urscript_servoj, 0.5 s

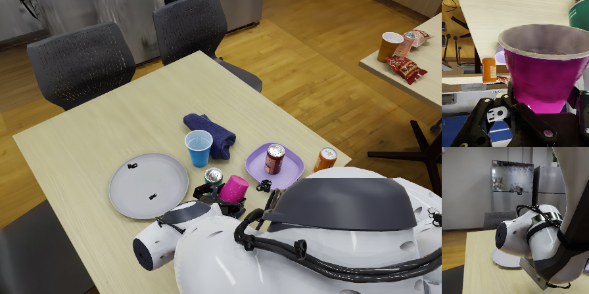R joints 90 46 -52 -137 -24 131 140, 410 54 139, 16 -87 -47, 99 16 3, 68. Camera 79 390 907, 48 -42 -77, -66 -75 0
servoj([1.5754, 0.8014, -0.8992, -2.3839, -0.4260, 2.2787, 2.4500])
rq_move(57)

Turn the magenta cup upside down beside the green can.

servoj([1.5516, 1.0950, -0.7988, -2.2534, -0.4276, 2.1331, 2.5041])
rq_move(56)
